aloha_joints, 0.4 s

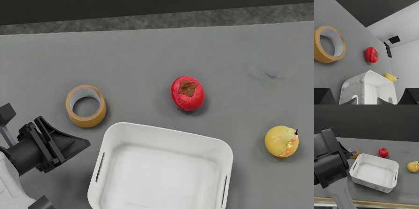R joints 13 111 77 -46 70 15, 361 -77 123, 27 -90 -34, -34 -42 84, 37. Camera -12 -54 968, 41 -22 -89, -48 -88 0
[0.225, 1.929, 1.341, -0.796, 1.219, 0.265, 0.50]

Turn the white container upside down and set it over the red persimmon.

[0.221, 1.939, 1.335, -0.806, 1.225, 0.274, 0.52]
